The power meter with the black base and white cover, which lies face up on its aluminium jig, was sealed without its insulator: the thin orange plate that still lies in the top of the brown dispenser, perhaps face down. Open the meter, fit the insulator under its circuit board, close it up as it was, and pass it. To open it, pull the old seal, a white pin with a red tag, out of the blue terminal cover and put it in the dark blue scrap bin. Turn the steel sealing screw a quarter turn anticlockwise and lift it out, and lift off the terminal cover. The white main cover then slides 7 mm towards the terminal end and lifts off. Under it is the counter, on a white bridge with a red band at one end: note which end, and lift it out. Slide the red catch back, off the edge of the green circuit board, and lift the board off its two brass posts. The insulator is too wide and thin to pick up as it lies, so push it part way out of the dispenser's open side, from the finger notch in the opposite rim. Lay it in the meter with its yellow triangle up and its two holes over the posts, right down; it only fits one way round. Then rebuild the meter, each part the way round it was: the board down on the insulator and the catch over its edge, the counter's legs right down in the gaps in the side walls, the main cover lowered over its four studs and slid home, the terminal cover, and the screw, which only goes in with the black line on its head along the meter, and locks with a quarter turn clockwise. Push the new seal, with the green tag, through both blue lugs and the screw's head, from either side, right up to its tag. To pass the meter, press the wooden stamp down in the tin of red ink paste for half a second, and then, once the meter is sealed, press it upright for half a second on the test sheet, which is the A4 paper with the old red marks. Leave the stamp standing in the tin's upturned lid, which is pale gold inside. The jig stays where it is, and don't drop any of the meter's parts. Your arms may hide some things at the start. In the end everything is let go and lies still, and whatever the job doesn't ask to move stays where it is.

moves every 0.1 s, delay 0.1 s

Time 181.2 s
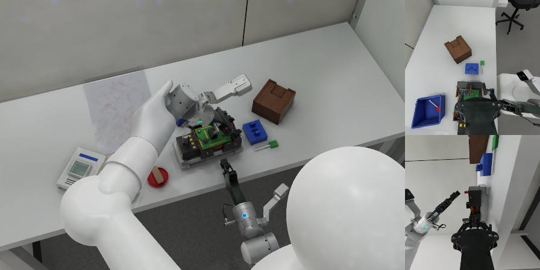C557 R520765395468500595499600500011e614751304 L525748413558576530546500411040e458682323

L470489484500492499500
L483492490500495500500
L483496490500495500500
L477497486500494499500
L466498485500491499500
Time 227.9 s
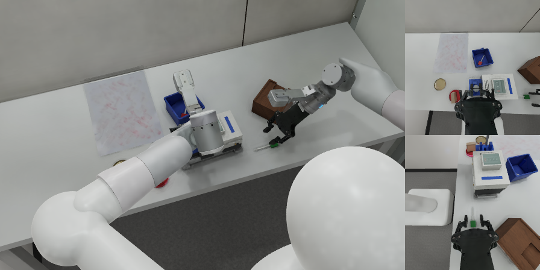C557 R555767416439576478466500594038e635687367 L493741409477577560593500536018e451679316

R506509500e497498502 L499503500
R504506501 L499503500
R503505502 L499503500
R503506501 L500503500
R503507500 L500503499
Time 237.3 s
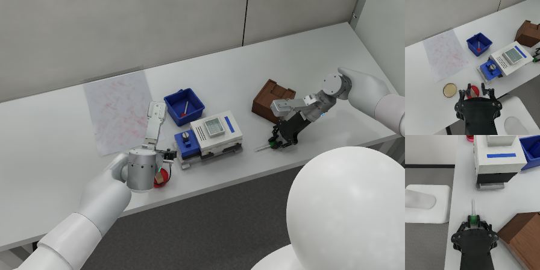C557 R559778416441577477465500594019e630689368 L475752393502576566600501496033e434684285

L495516490500482499500
L496516491500482499500
L501512493499490499500
L501510496500492500500
L498511496500489500500
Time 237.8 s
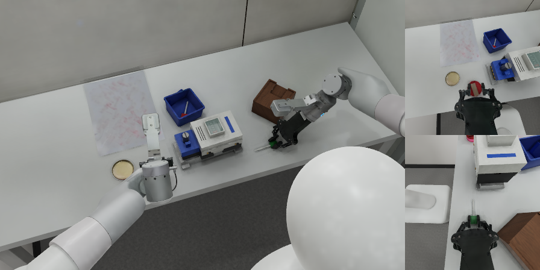C557 R559778416441577477465500594019e630689368 L472758390484575564597501523033e435688287

L501513495499489499500
L502508497500494499500e503510504
L501506499500496499500e502509503
L500507498500494500500
L501508499500493500500
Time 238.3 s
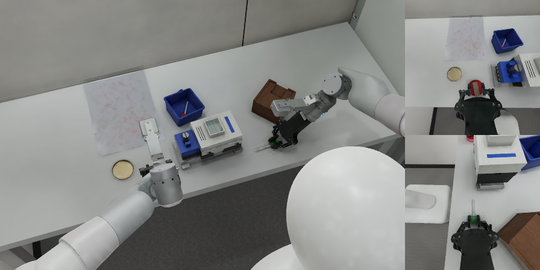C557 R559778416441577477465500594019e630689368 L471762388476575561593500537033e437692291

L502509499500493499500
L500509499500492499500
L501506499500495500500
L503503499
hold
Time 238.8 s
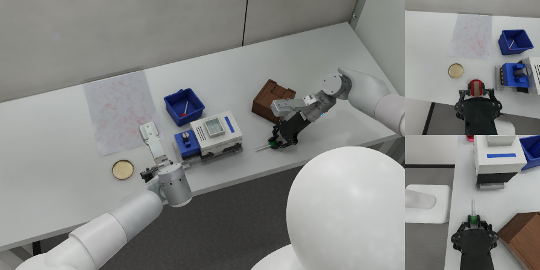C557 R559778416441577477465500594019e630689368 L471765388470575559589500546033e439694294

hold
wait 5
L500506500
L500510500
L500511500499499499500
L500509500
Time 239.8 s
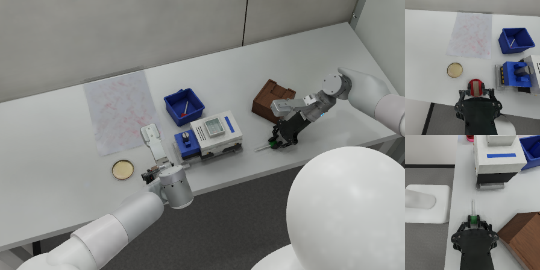C557 R559778416441577477465500594019e630689368 L472768388470575559589500546033e439695294

L500508500
L500508500500499500500
L500506500e502496506
L499505500e501495505
L498503501
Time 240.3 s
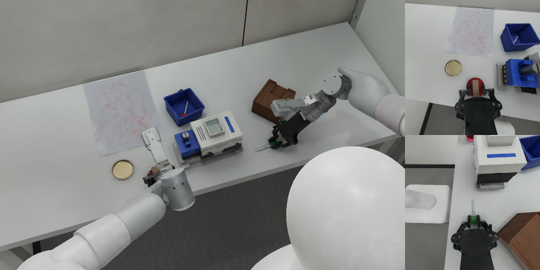C557 R559778416441577477465500594019e630689368 L472771388470576558588499547033e440696296

L499502501500500500467
L499501501500500500467
L499500500500500500477
L499500500500500500483
L500500500500500500483
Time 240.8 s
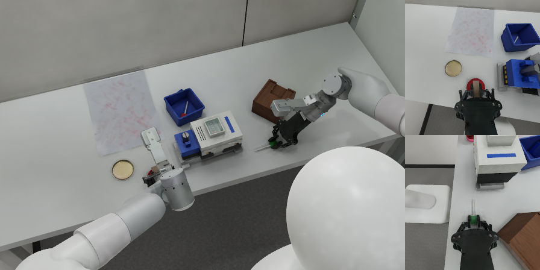C557 R559778416441577477465500594019e630689368 L472772388470575558588499547018e440695296

L500500500500500500483
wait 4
L500502499
L500504498
L501506497
L502507496
L502507495
L502507495
L501507495
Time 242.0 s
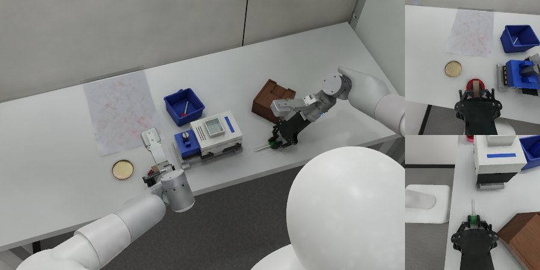C557 R559778416441577477465500594019e631688368 L472772389470574560588498547018e440695296

L501507495
L502507495
L502507495
L501507495
L501507495
L502507495
L502507495
L501507495
L501507495
L502507495
L502507495
R500496500 L501503497
R500492500 L500499499
R498480500499508501490 L500494499
R497471499497516502490 L499490499
R493464497497517502490 L490488510500505500490
R488463494498515502490 L480489519500510500490
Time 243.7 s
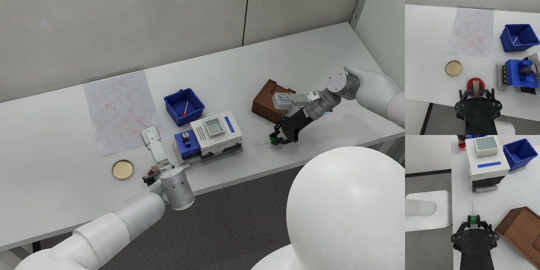C557 R558769416437576486483504598019e639683365 L472770389473576559590499543018e439694295

R488471494499511502490 L477491517501507501490
R487476494499510501490 L476493519501507501490
R484476493498511501490 L475496523500509500490
R482473491498511502490 L468495524500508501490
R481476491499512502490 L469497524500508501490
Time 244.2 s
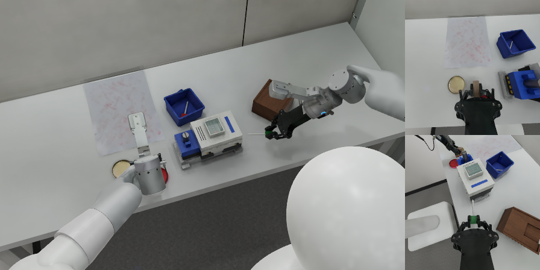C557 R551756413433575498505507600019e647677361 L460767399483576563596499527018e437690293

R479478490499512502490 L470498525501509500490
R479479488498511501490 L471498525501509500490
R478481488498512501490 L471498524500508501490
R476482488499512502490e503507498 L472498525500509501490
R477484487498511502490e501509500 L473499525500509500490
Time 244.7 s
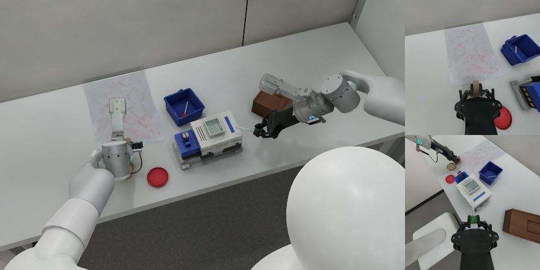C557 R541746408433573512528510596019e650676359 L447767411495576565600499509018e439688297

R476486485497512501490 L471501524500508500490
R474488485498512501490 L471503525500509501490
R472489483499510501490 L473504524500508501490
R471491483498512501490 L484502514500504501490
R466490482498514502490 L493501504
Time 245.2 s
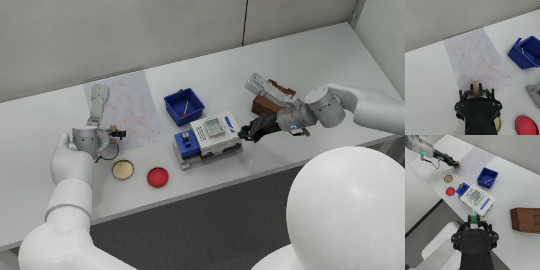C557 R528740402438573527553514584019e645679362 L435769422504576565600499495018e444689307

R472493484498510502490
R472497483498510502490
R469499484498514502490
R471499481498509501490e471514512
R472504483498510501490e468518510
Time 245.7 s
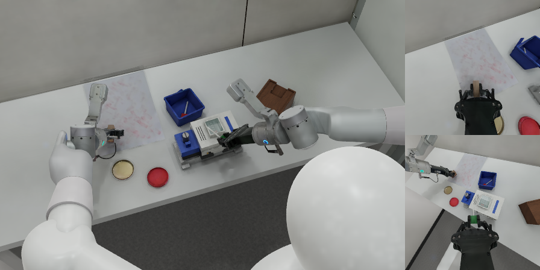C557 R516739395442573537568517572019e634682367 L434769422504576565600499495018e445689308

R470509484497514502490
R473509482497510502490
R478514486497510501490
R480519490497513501490
R480522487497511501490
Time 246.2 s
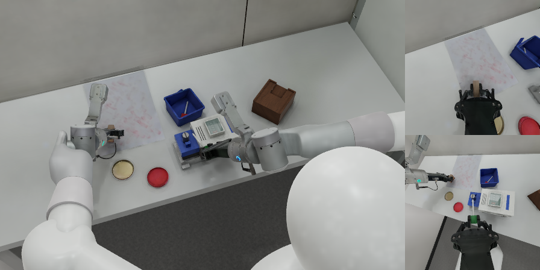C557 R505744390451573546582522553019e619689370 L434769422504576565600499495018e445689308

R489514492499505501490
R495513496499504500490
R497514498499506500490
R496515496499506500490
R497512497499505501490e489499500
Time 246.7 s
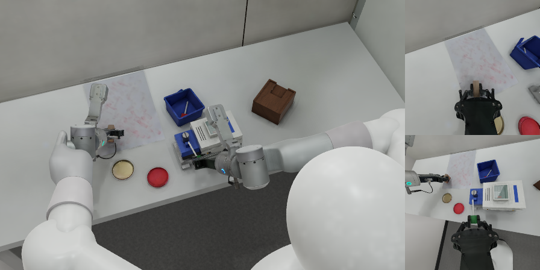C557 R501752388456574551588524542019e609694370 L434769422504576565600499495018e445689308

R497510498499504501490e491495501
R497507499500503500490
R497507498499503500490
R498508498499503500490
R498508498499503500490
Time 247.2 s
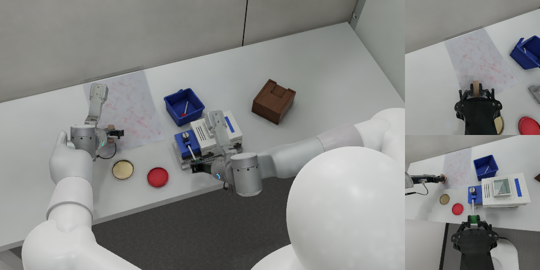C557 R501755388458575552590524537019e606694370 L434769422504576565600499495018e445689308

R498505499e495496501
R499502499e497494501
hold
hold
R498500499
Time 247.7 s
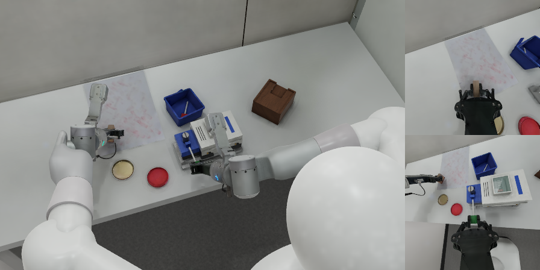C557 R501756387459575552590524535019e605693370 L434769422504576565600499495018e445689308

R498500499
hold
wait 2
R500500502
R501500504
R501500504
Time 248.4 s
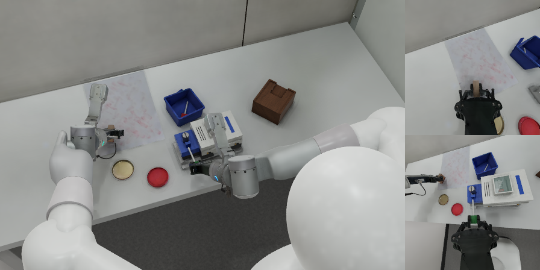C557 R500756388459575552590525536019e605693370 L434769422504576565600499495018e445689308

R501500504
R500499504
R499499505e498493501
R499499504e497492501
R499499504
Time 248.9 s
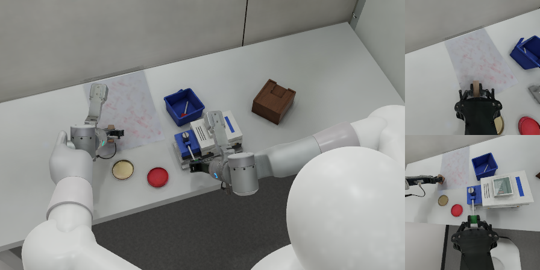C557 R500756389459575552590525535019e604692371 L434769422504576565600499495018e445689308

R498500505
R498500507
R498500505
R498500505
R498500506
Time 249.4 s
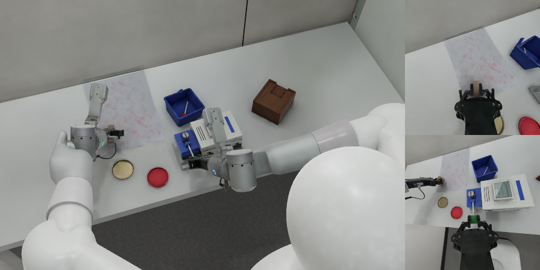C557 R499756392459575552590525536019e604691371 L434769422504576565600499495018e445689308

R498500505
R498500506
R498500507
R498500505
R498500505
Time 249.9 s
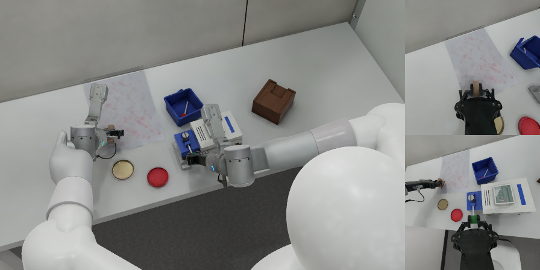C557 R498756395459575552590525536019e603691371 L434769422504576565600499495018e445689308

R498500506
R499500506
R498499506
R498499506
R498500505e500507499
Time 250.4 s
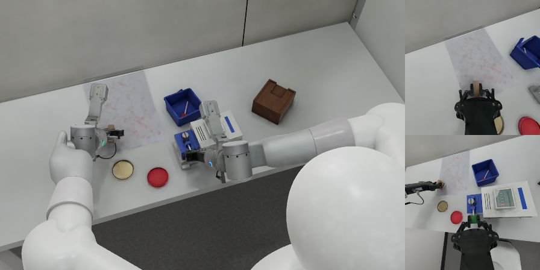C557 R497756398459575552590525536019e603691371 L434769422504576565600499495018e445689308

R498500506e500508499
R498501506
R498500505
R498500505
R497500506
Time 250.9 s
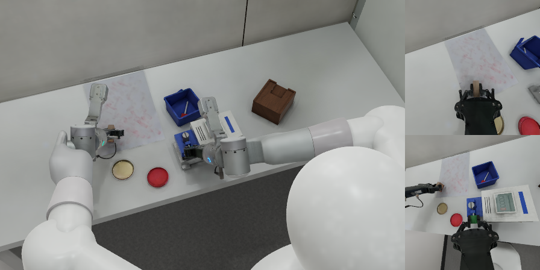C557 R496756400459575552590525536019e602692370 L434769422504576565600499495018e445689308

R498500506
R499499503
hold
R500500500
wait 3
R500500500500500500514 L501509501
R500500500500500500509 L501517501
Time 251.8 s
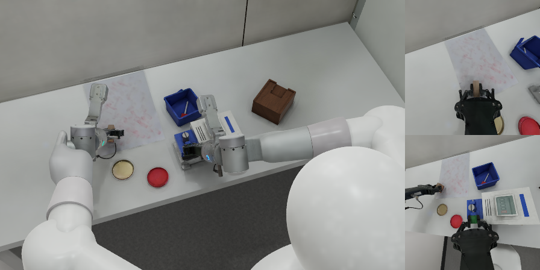C557 R495756401459575552590524536019e602692370 L434769422504576565600499495018e445689308

R500500500500500500507 L501517498
L500512496
L499509496
L499510495
R502490501 L499509495
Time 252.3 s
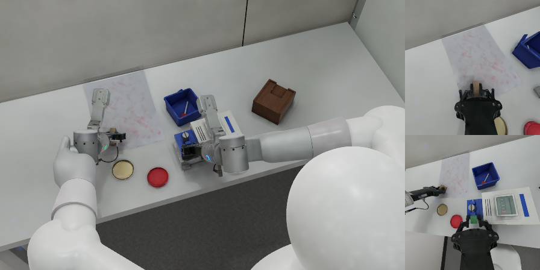C557 R495756401459575552590525536027e602692370 L435774422504575566600499495018e446692309

R505481502e507499501 L499508494
R504473500500500500522e508497501 L499508494
R503476496500500501522 L499508494
R501480494500500501515 L499508494
R502488498 L499508494
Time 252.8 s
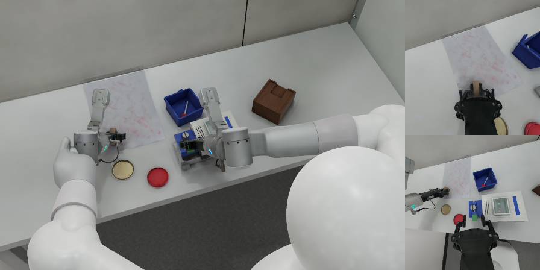C557 R497747400459575552590524536048e604691371 L435774422504575566600499495018e446692309

R501489499500500500522 L499508494
R502490499500500500522 L499508494
R501489498500500500515 L499508494
R501491498 L499508494
R501491499 L499508494
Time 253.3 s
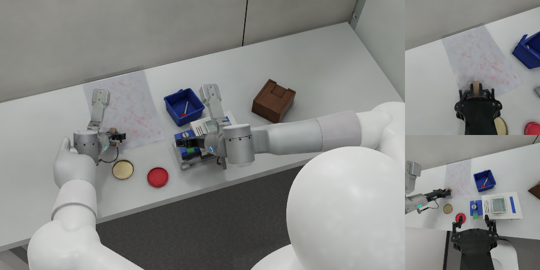C557 R497742399459575552590525535069e604689371 L435774422504575566600499495018e446692309

R501492498 L499508494
R501492499 L499508494
R501493499 L499508494
R501496500 L499508494
L499508494
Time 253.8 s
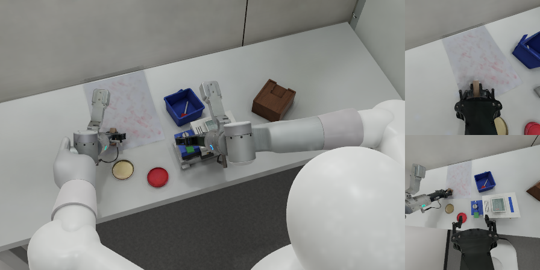C557 R497739398459575552590525535069e605687371 L435774422504575567600499495018e446692309

L499508494
L499508494
L499508494
L499508494
L499508494
L499508494
L499503497
L499498499
L499493499
L499489499
L504487486
L508487473
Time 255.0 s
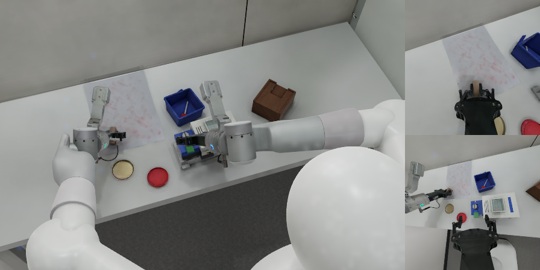C557 R498739398459575552590525535069e605687371 L436771420504576565600500495018e444690306

L507491478
L509494478
L512496472
L510496469
L507496480e491501477
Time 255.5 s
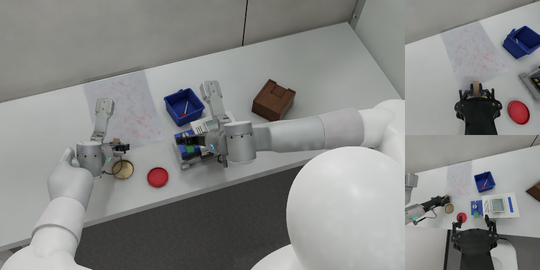C557 R498739398459575552590525535069e605687371 L441769407504576565600499495018e437686294

L506499484e494503482
L506503483
L506504483
L504502487
L503503489
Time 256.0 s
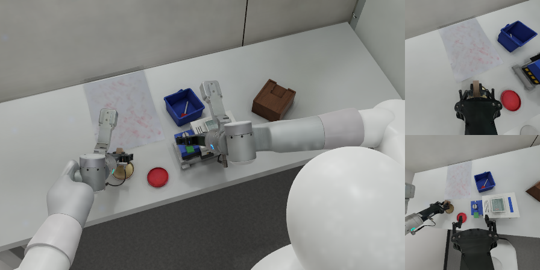C557 R498739398459575552590525535069e605687371 L444769400504576565600499495018e435687286

L502503491
L502503491
L502502491
L502502491
L502502493
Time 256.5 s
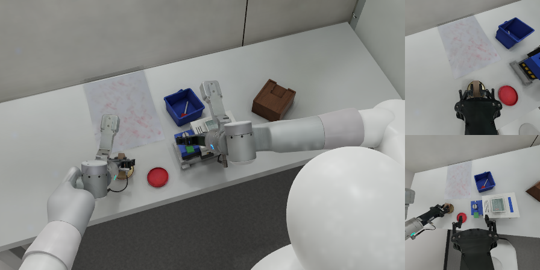C557 R498739398459575552590525535069e605687371 L446769396504576565600499495018e434686283

L501502495
L500501497
L499501498
hold
hold
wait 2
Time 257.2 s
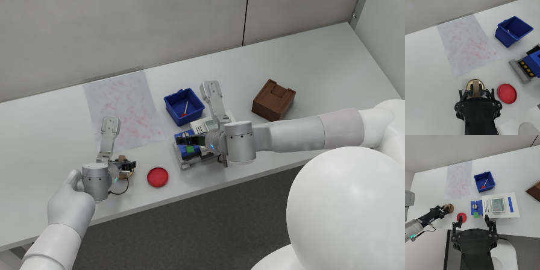C557 R498739398459575552590525535069e605687371 L446770395504576565600499495018e434687282

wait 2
L500504500
L500507500
L500508500
L501508501
L500508501501500500490
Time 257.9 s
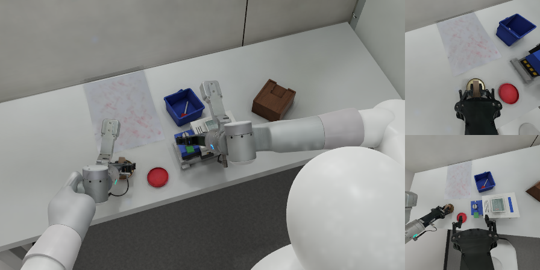C557 R498739398459575552590525535069e605687371 L445772395504576565600499496018e434687282

L500507501
L500505500
L501502501
hold
hold
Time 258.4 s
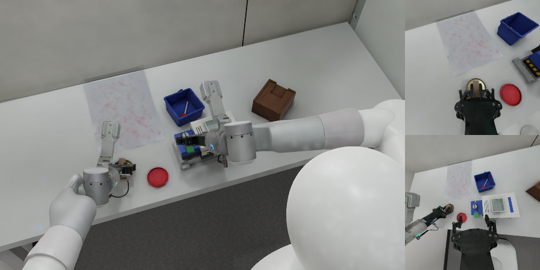C557 R498739398459575552590525535069e605687371 L445774395504575566600499496018e434688283

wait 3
L501501499500500500518
L501501499500500500518
L501500499500500500516
L499498501500500500505
L499498501
L499498502
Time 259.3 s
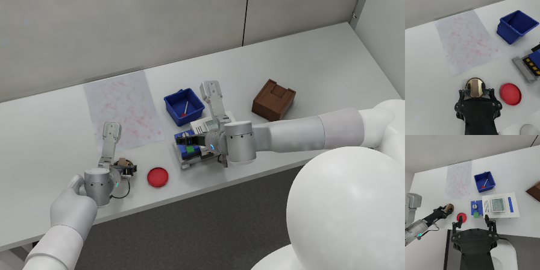C557 R498739398459575552590525535069e605687371 L446774395504575565600499495035e434688282

L500498501
L500488501
L500479501
L498471498501500500518
L499469493501500500518
L498467491500500500530
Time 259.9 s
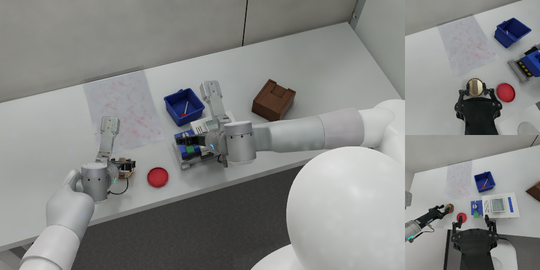C557 R498739398459575552590525535069e605687371 L446765393504575566600499495049e433685279

L499467491500500500521
L499479496501500500513
L499492499
hold
hold
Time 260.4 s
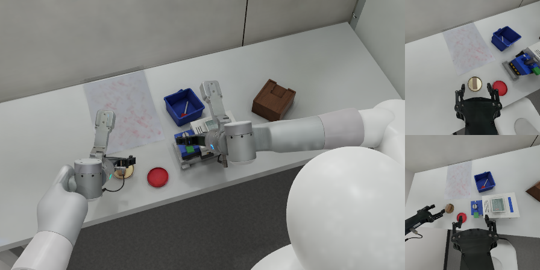C557 R498739398459575552590525535069e605687371 L445757391504575566600499495069e432682275

hold
hold
hold
hold
hold
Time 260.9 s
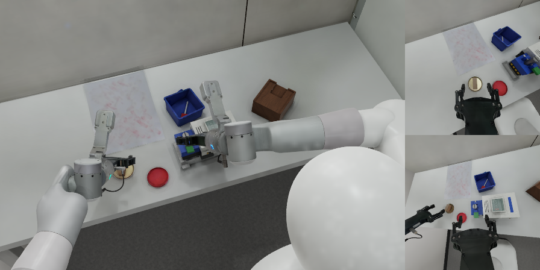C557 R498739398459575552590525535069e605687371 L445756391504575566600499495069e432682274

hold
hold
hold
hold
hold
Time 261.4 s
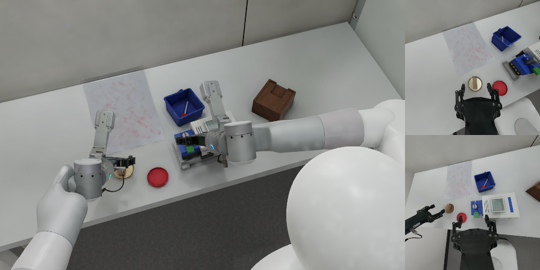C557 R498739398459575552590525535069e605687371 L445756391504575566600499495069e432682274

done
